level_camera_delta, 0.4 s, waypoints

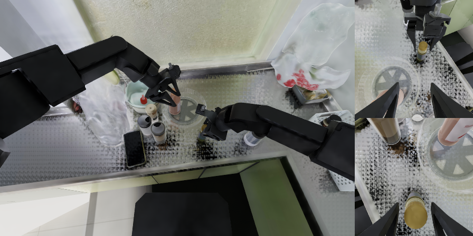R 104 546 260, -47 87 17, 34 0 94, 46. L -9 441 325, 67 70 -22, -31 0 -95, 45. Base. Camera 639, 0 87 49, 100 0 0

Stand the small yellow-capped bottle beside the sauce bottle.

R500498499499501499505 L500500500500500500501 B500500500
